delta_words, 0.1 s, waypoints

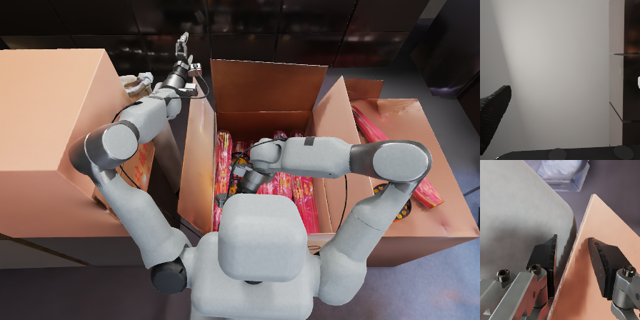R -54 853 219, -45 61 -65, -37 53 76, 29. L -190 663 912, 15 -9 99, 2 100 8, 100. Camera 1861, 1 86 51, 100 -1 0

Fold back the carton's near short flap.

R right 12 up 14 away 21 tipaway 0 close 1 L left 1 up 1 tipaway 0
